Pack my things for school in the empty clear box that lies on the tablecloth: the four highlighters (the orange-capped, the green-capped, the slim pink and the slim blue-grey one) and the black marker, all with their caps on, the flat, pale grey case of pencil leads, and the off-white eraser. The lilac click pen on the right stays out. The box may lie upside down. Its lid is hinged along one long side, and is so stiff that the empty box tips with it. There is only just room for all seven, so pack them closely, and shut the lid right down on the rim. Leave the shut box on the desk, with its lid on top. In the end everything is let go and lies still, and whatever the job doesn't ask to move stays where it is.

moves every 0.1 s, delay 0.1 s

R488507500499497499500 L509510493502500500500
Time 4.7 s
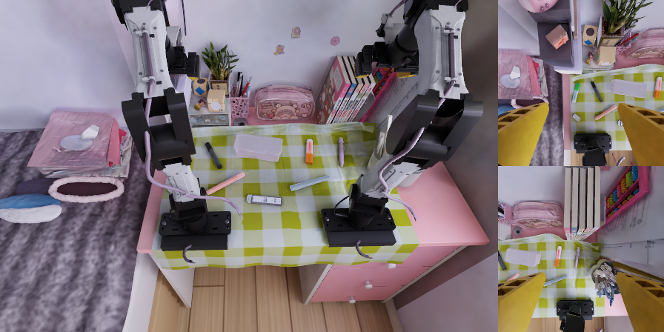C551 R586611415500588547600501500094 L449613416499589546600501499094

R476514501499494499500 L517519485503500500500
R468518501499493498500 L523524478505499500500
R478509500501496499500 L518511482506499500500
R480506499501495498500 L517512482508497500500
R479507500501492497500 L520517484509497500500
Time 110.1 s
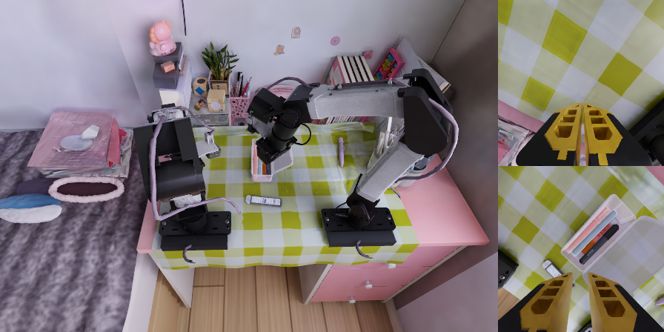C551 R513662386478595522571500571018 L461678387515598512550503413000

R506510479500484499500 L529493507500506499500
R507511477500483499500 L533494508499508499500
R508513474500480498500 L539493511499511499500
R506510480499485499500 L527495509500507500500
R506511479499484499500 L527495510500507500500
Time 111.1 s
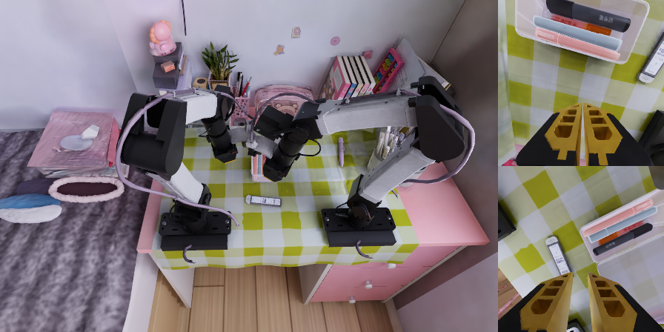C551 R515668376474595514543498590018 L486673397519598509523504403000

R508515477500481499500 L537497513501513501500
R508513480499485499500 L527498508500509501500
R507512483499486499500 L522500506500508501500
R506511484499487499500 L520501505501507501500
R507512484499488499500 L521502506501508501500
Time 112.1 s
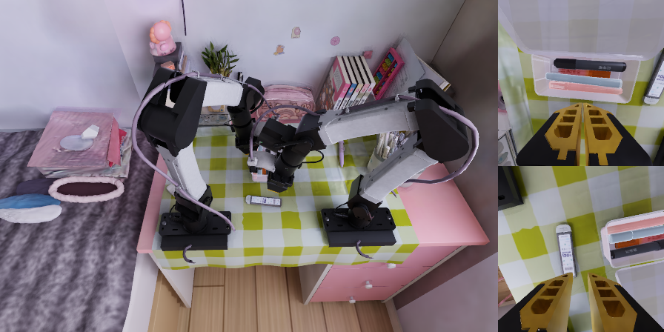C551 R517674371472596510520496598018 L502673404521597507504506400000

R506508487498493500500 L512501500500507501500
R506508487498493500500 L512501500500506501500
R506507488498494499500 L508501499500505501500
R506506489498495499500 L505502498500504501500
R505505490498496500500 L504502497500504501500
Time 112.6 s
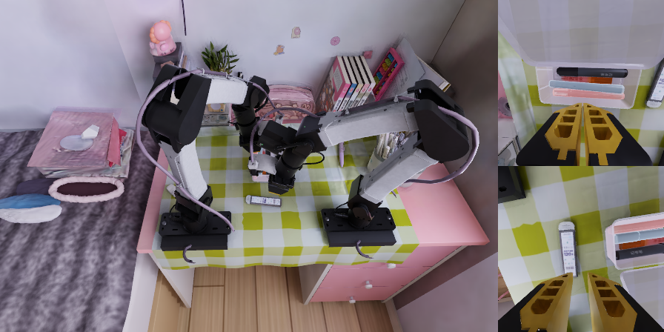C551 R517675370472596508516496599018 L505673405521598506501506400000

R505505490498496500500 L504502497500504501500
R505505490498496500500 L504501497500504501500
R504504492499497500500 L504501497500503501500
R503502495 L502501498
R501501498
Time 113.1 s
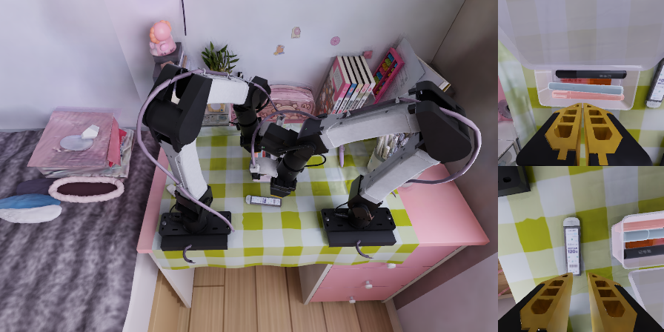C551 R518676368472596506513497599018 L506673404521598506498506400000

hold
hold
hold
hold
R500500500500500499526 L486497495500498500540
R500500500500500499526 L472495490500495500540
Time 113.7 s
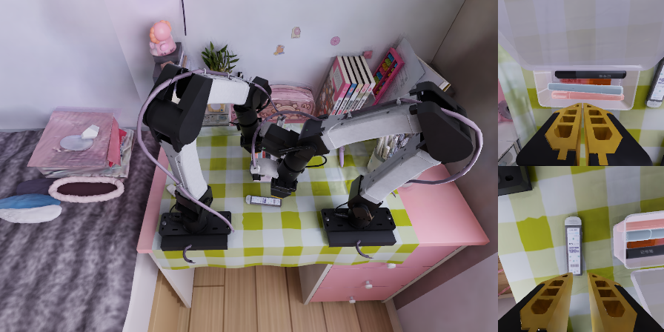C551 R518676368472596506512497599032 L506673404521598506497506400017

R500500500500500500512 L463493486500493500540
L456494482500490500529
L455498481500488501519
L453502479500486501506
L466503483499489501500
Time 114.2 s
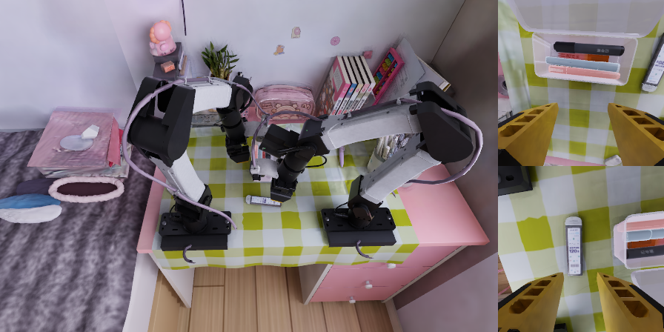C551 R518676367472596506512497599043 L491670401520597511511509401067

L466504483499489501500
L462505481499488501500
L455505478499485501500
L468504482499490501500
L469506482499490501500
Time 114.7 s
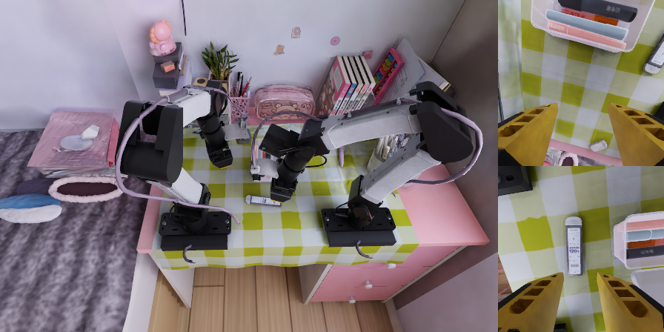C551 R518676367472596506512497599043 L477670397517597515527510404067

L465508479499488501500
L458508475499486501500
L471507481499491500500
L472508481499492500500
L468509478498490500500
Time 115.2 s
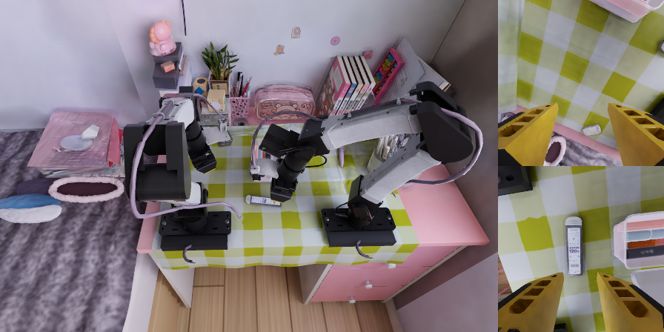C551 R518676367472596506512497599043 L463670393512598519543512410067

L463509474498488500500
L476508480499493499500
L478509480499493499500
L477510479499492498500
L476510478499491498500
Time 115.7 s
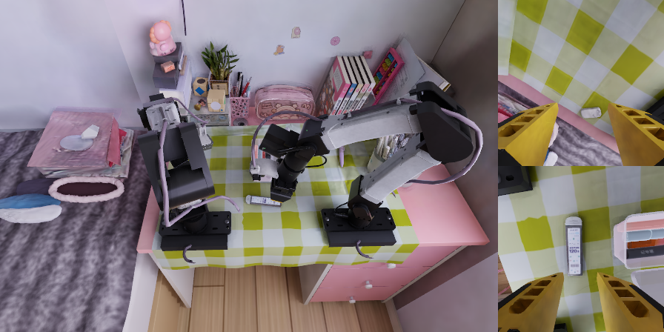C551 R518676367472596506512497599043 L448671387506598520558513419067

L482510480500493498500
L492509484500497497500
L497511485500496497500
L500513485500495496500
L500513485500494497500
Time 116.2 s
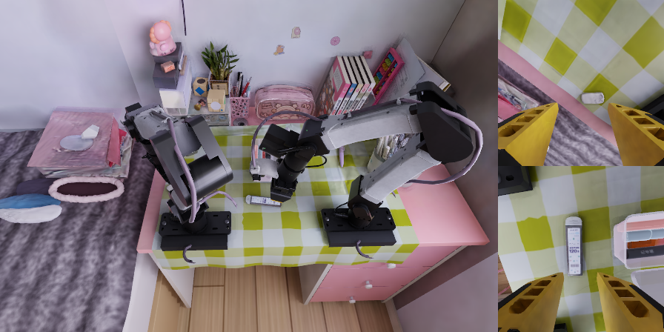C551 R518676367472596506512497599043 L440673382504598519565512425067

L500511488501494497500
L500510490501495498500
L501510490501495498500
L501510490501495498500
L501510490502494498500
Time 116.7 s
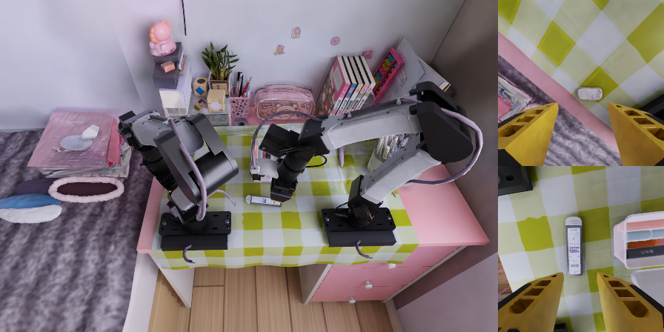C551 R518676367472596506512497599043 L438676379503598519570511429067

L502509492502496498500
L505507494501497498500
L506506496501498498500
L506506496501498498500
L506506496501498498500
L506505496501498498500
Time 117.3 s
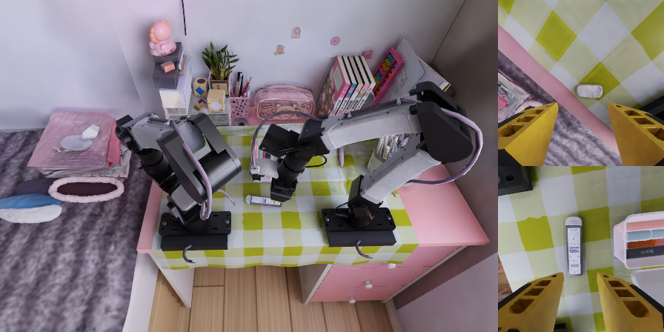C551 R518676367472596506512497599043 L437677378502598519571512431067

L505504497501498498500
L503502499
L502501499
hold
hold
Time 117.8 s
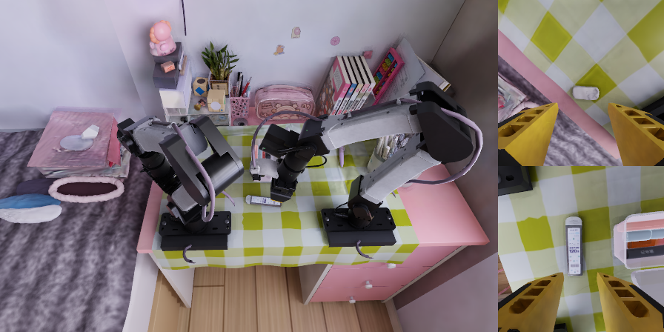C551 R518676367472596506512497599043 L439678377504598520572512432067

hold
hold
L500510501499501498500
L501517502498502498500
L503521501497503496500
L504516499497503497500
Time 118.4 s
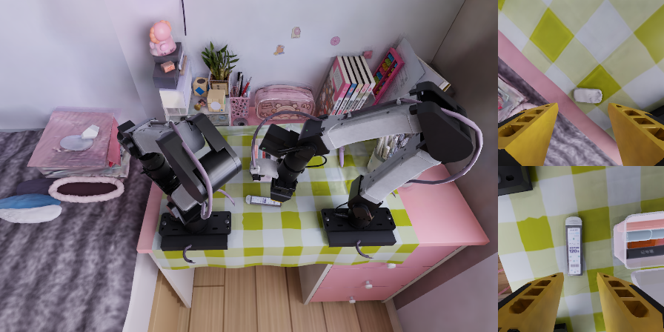C551 R518676367472596506512497599043 L438682378505598520572511432067

L503513500496503496500
L503511500496503496500
L503511500496502496500
L502510501496502497500
L503511501496502496500
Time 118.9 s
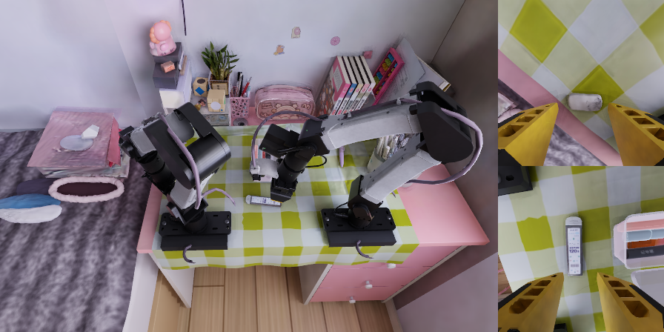C551 R518676367472596506512497599043 L438686378509598517573505432067

L503511500496503496500
L503509500497503497500
L503506501498503498500
L503504500498502498500
L503503500498502499500
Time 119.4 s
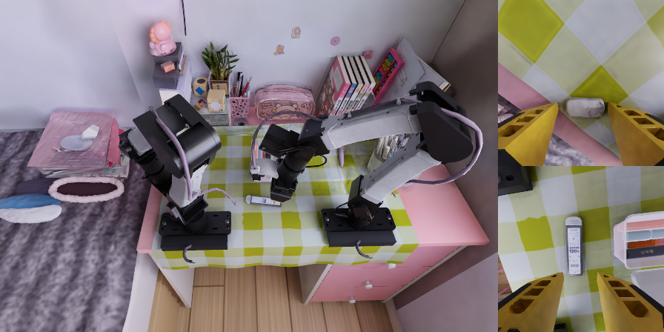C551 R518676367472596506512497599043 L439689377512598514573501431067

L503502501
L503502501
L502502500
L501502500
hold
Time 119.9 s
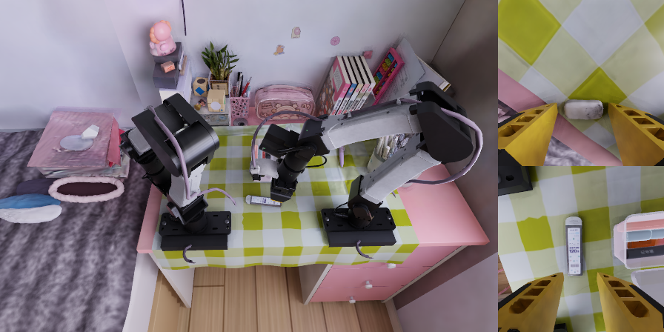C551 R518676367472596506512497599043 L439689378513598513572500431067

hold
L500501500500501500460
L500501500500501500460
L502500499499501499460
L502500498499501499460
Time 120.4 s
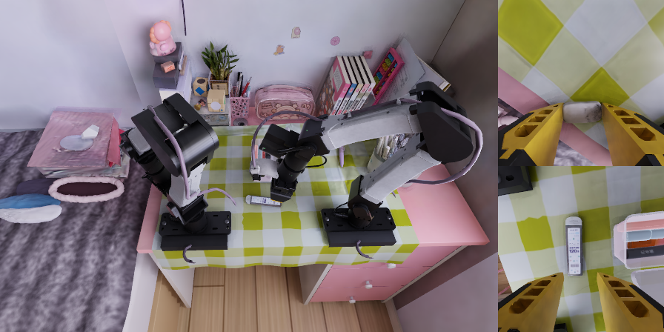C551 R518676367472596506512497599043 L439689378512598513572501431048

L501500499499501499460
L511490504500503499490
L522480508500504499490
L529476514502507500490
L527475522506508503490
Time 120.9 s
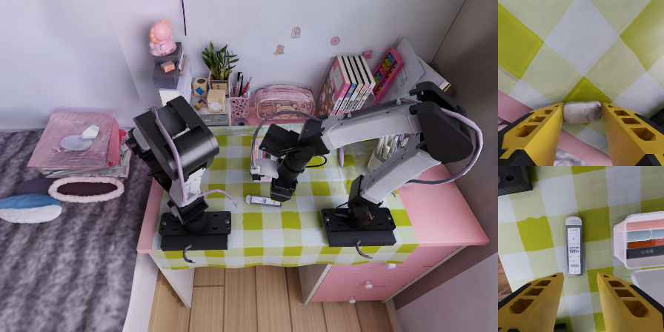C551 R518676367472596506512497599043 L447687378516598508565496424048

L528475525506509502490
L519480520505504501490
L520481521505504501490
L526481522506506501490
L533479524506509501490
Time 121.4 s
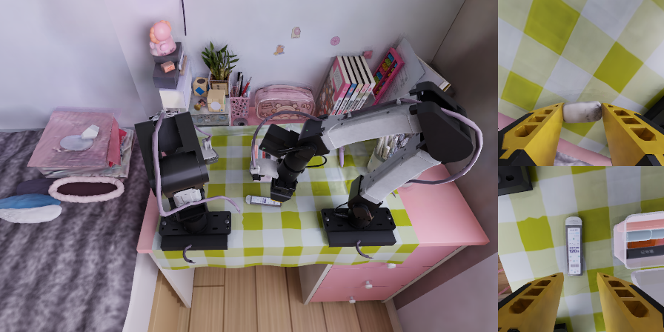C551 R518676367472596506512497599043 L459682383517598507551498414048

L521482519505504500490
L522483520505503500490
L528484521505506500490
L535483524505509500490
L523485521505504500490
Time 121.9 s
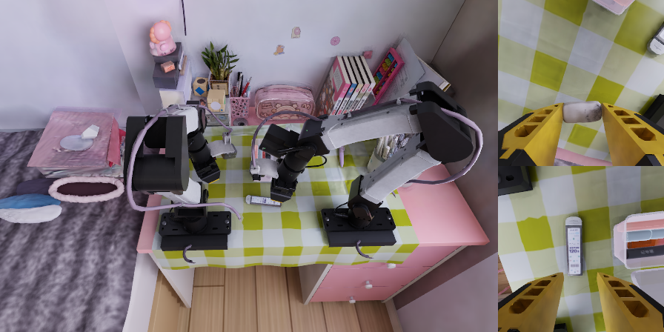C551 R518676367472596506512497599043 L472679388518598506536499407048

L523486523505505500490
L529486524505507500490
L536485527506510500490
L525486522506506500490
L525487522505506500490
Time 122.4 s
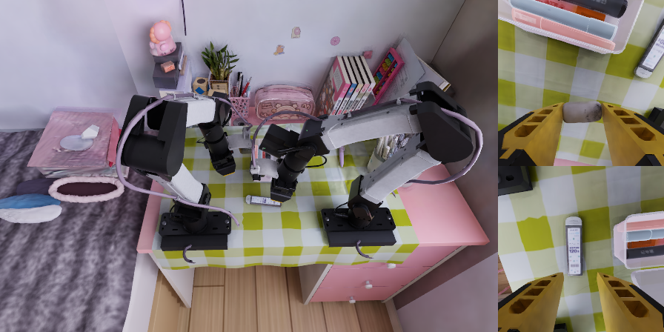C551 R518676367472596506512497599043 L485677393520598505523500403048

L530487524505508500490
L536486527506511500490
L527487523506507499490
L523489521506506499490
L520491519505505499490
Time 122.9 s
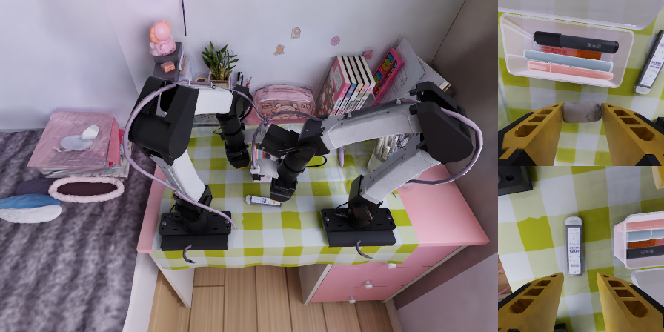C551 R518676367472596506512497599043 L495676398520598503510501400048

L521491520505506499490
L518491518505505499490
L516491517506505499490
L514491516506504499490
L512491516505504499490
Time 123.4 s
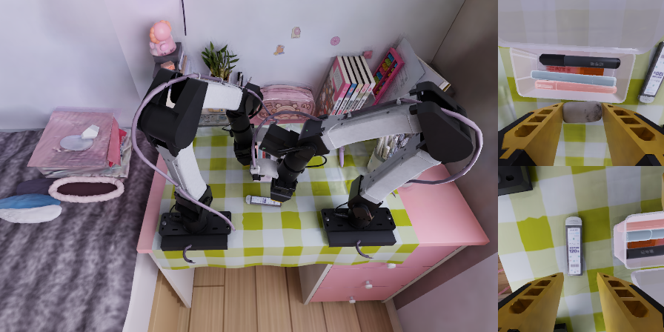C551 R518676367472596506512497599043 L502676400520598502503502400048

L512491516505504499490
L512491516505504499490
L512491515506504499490
L509490514506503499490
L507490513505503499490
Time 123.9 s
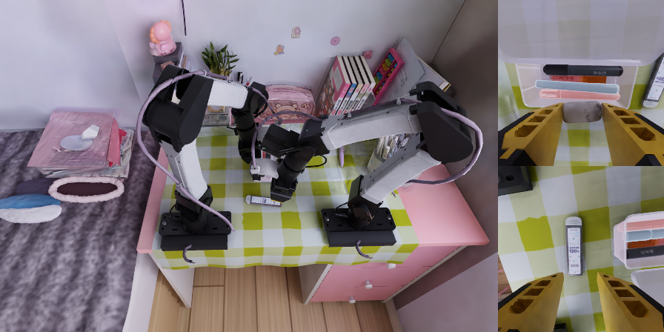C551 R518676367472596506512497599043 L505676402520598502500502400048

L505490512505502499490
L504491512505502499490
L504491511505502499490
L504491511505502499490
L503492509504501499490
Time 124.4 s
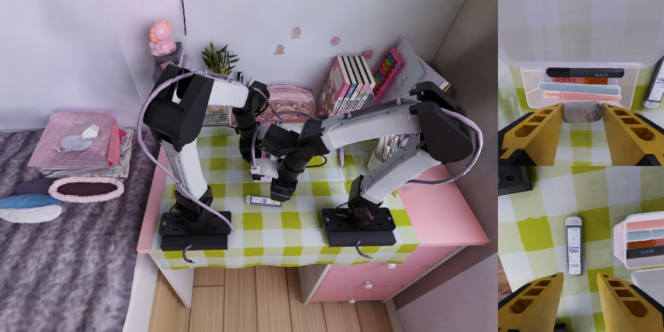C551 R518676367472596506512497599043 L505675403521598504499504400048

L502495506
L501497503
L500498502
L500498502
hold
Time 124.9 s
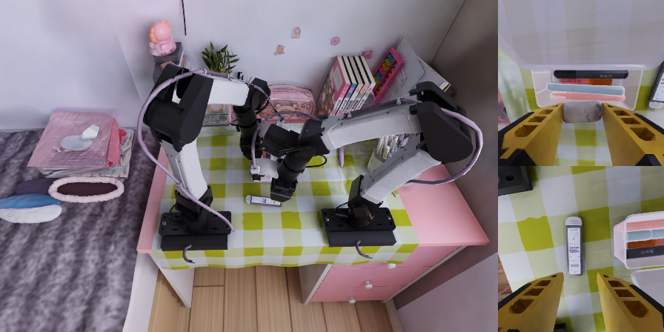C551 R518676367472596506512497599043 L506674405521598506498506400048

hold
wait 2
R499508496499500497500 L498507501498500502490
R498515492498500495500 L497513501496500503490
R498515492498500495500 L497513501496500503490
R499516494498501496500 L497515499495500503490
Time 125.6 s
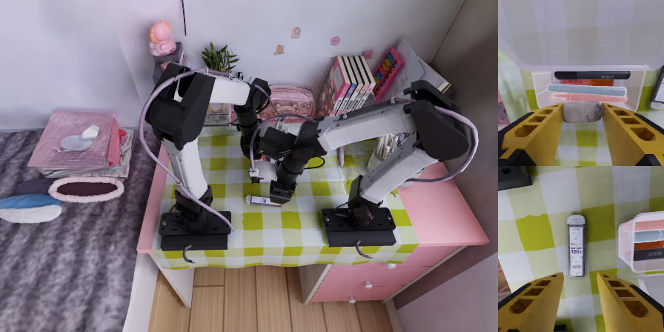C551 R518679366475597504510499599043 L506676405520598504497504400048

R499515496499502496500 L498514500496500503490
R501517495498502495500 L498515500496500503490
R503514496499502495500 L498512500497500502490
R503513497499502496500 L498508500
R502513498500501497500 L498505499
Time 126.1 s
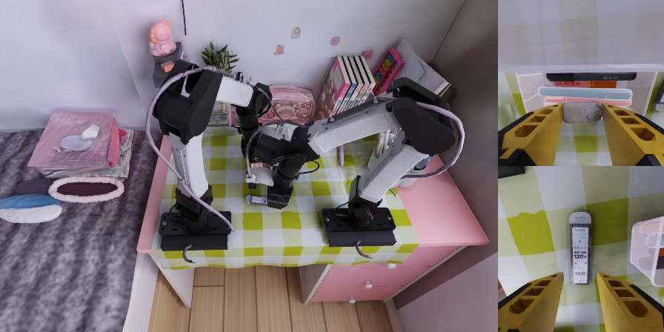C551 R517683365478598502511500599043 L506680405518598501497501400048

R502514498499501496500 L498505499
R503514498499501495500 L498505499
R503513498499501496500 L498505499
R501509499 L498504498
R502506499 L498504499
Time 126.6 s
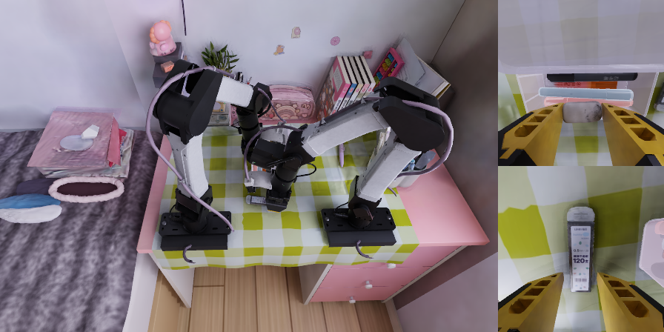C551 R516687365481598501511501599043 L506680405518598501496501400048

R503505498 L498504498
R503505498 L498504498
R503505498 L498504498
R503505499 L498504498
R502504499 L498504498
R501503499 L498504498
L498502498
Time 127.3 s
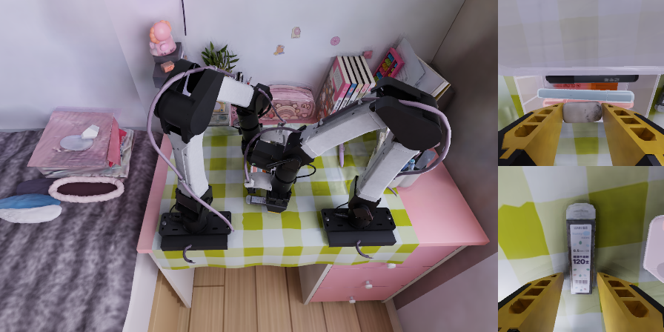C551 R517688364482598501511501599043 L506681405517598499496500400048

L498500499
L498499499
L498499499
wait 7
R500500500500500499460 L499499499500500500514
R500500500500500499460 L499499499500500500506
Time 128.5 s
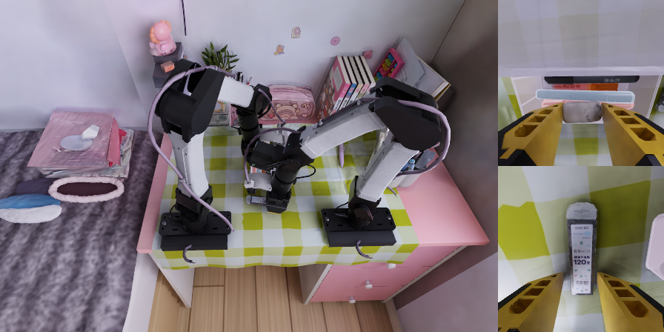C551 R517688365482598502512500599029 L506681405517599499497500400049

R500500499500500500472
R500500500500500500472
R500500500500500499472
hold
hold
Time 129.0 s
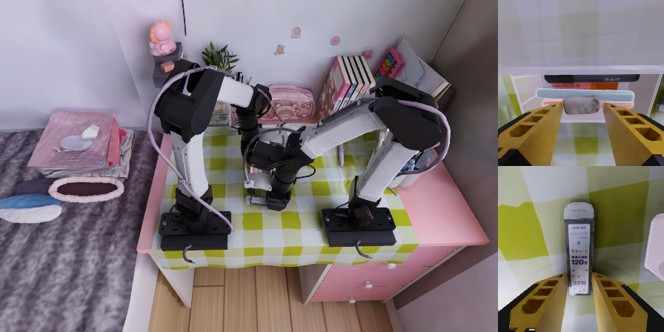C551 R517688365482598502512500599029 L506681405517599500497500400054

L501487500503500498500
L501474500506500496500
L496463500507500495500
L491460499506500496500
L494473501504500497500
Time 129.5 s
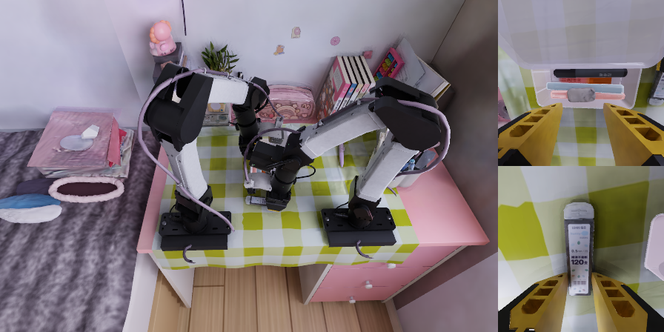C551 R517688365482598502512500599029 L503671404520598505498506400054

L494480504502492497500
L491484505500485497500
R500486501500504499490 L486483504498478496500
R500471503500508498490 L486484503498474495500
R496464506500515499490 L485486501497472495500
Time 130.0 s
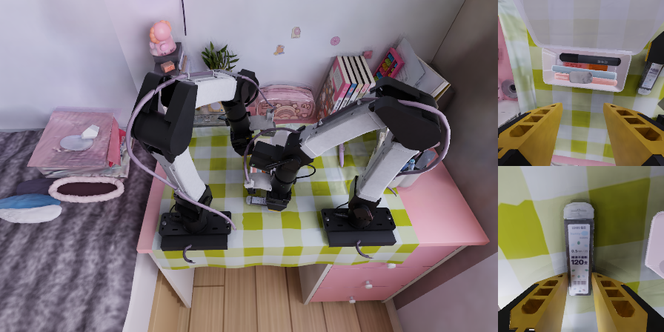C551 R520687363489599500514502599029 L497665404521597510514507401054

R487461511502521503490 L485489499495471495500
R483462515503525505490 L483493497494471495500
R486464516503527504490 L483495496493471495500
R487466519504528503490 L483495495493471495500
R487467521504529503490 L484495495493471495500
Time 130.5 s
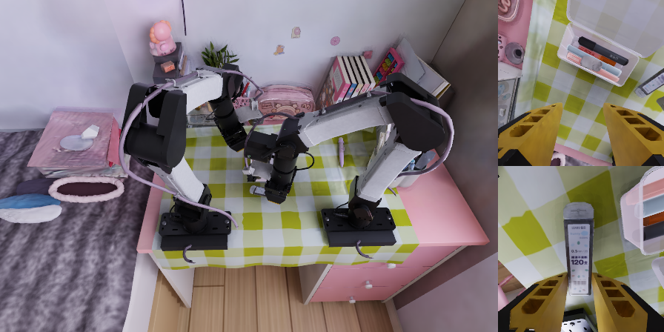C551 R519676366494600503540500592029 L488661403521597514547502412054

R488470525504530502490 L483496495493471495500
R490474527503530501490 L483497495493471495500
R491477529503530500490 L483497495494471495500
R491478530503529500490 L483497495494471494500
R491480531503529500490 L483497495494471494500
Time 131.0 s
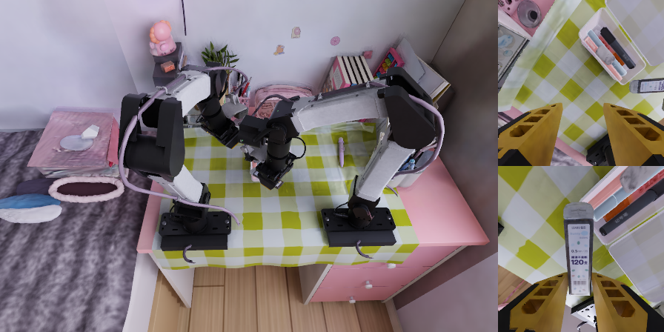C551 R516669373499600506568496573029 L479658402519597516575496434054

R491482531503529500490 L483497495493471494500
R492485532503529499490 L483498495493472495500
R493487532503529499490 L483499496494472495500
R493489533503529499490 L482499497495472495500
R494489532504528499490 L482500496494472495500
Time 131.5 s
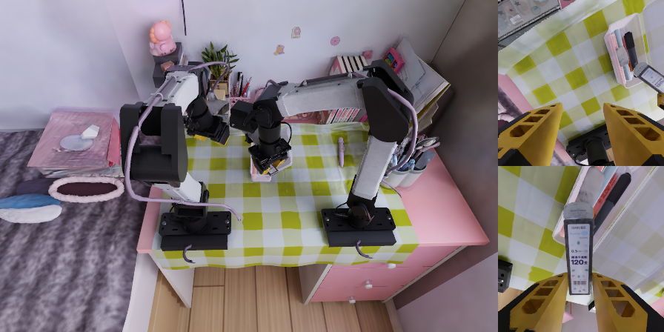C551 R514667383507600505589492545029 L470657400517597517593490465054

R495490525504521501490 L490501497495480495500
R496491523504519501490 L492504498496481495500
R496492523503518500490 L493505497496482495500
R495493524503518500490 L492506496495482496500
R497493519503514500490 L496504498496487497500
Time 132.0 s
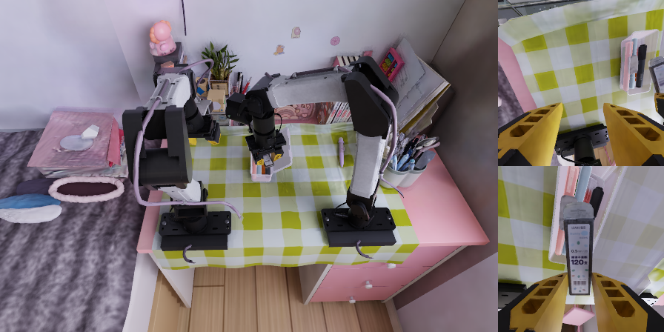C551 R512667390511599503597489523029 L465658399516597517598485489054

R498493516503512500490 L499503499497492497500
R498494516503511500490 L501502500498495498500
R498495517503512500490 L502502500498496498500
R498496518503512500490 L502502500498497498500
R498495518503512500490 L502502500498497498500
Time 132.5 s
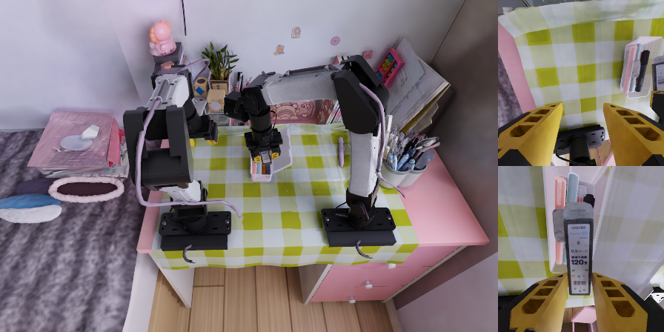C551 R512669392513599502599487510029 L464658399516597517599485495054

R499494516504510500490 L502502500499498498500
R499492513504507501490 L501502500
R499491511503505501490 L501502500
R499491510503503501490
R499491510503503501490
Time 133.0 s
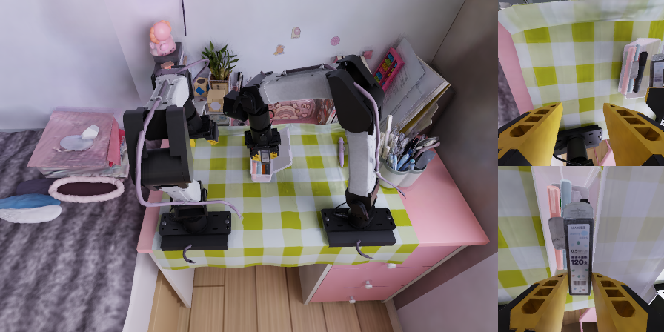C551 R512669394514599501599486504029 L465658398517597517598483497054

R499492510503502501490
R500493509503502501490
R501496505
R500497502
R500497501
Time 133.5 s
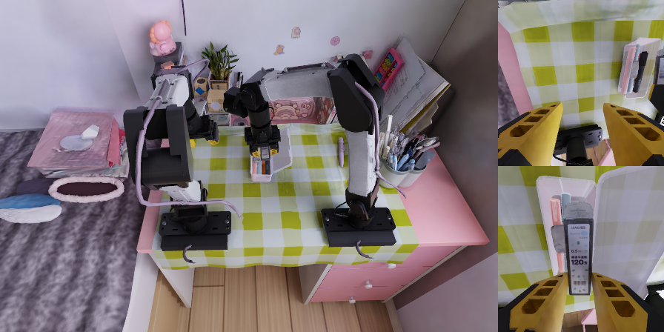C551 R512668396514599504599486501029 L465658398518597516598483497054

R499498501
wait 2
R501504500498500499490
R501508501496500498490
R501511501495500497490
R500511499495500497490
